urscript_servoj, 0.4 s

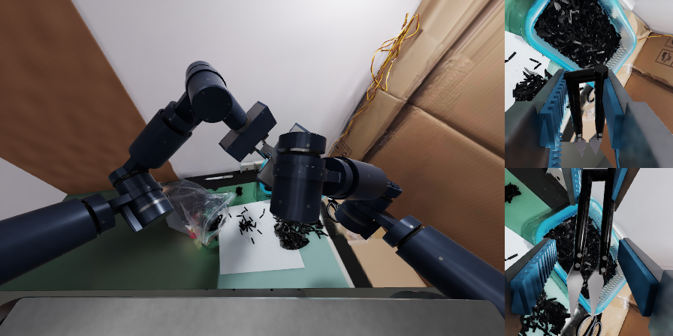R joints 165 -115 24 88 31 -123 -151, 500 -72 307, 60 -2 -80, 64 -59 50, 44. L joints -146 -118 137 -75 -33 97 -106, 540 -44 302, 18 -47 -86, 54 -68 49, 22. Torso joints 551. Base. Head 0 52. Camera 154 1 703, 62 0 -78, 0 -100 0
servoj([2.8863, -2.0062, 0.4165, 1.5392, 0.5339, -2.1512, -2.6296]) # right
rq_move(133) # right
servoj([-2.5565, -2.0592, 2.3929, -1.3084, -0.5674, 1.6911, -1.8435]) # left
rq_move(194) # left
set_torso([0.551])
set_base([0.000, 0.000, 0.0000])
set_head([0.0001, 0.8995])

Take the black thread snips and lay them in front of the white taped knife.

servoj([2.8864, -2.0307, 0.4542, 1.5514, 0.5233, -2.1999, -2.6401]) # right
rq_move(255) # left
set_head([-0.0001, 0.8969])
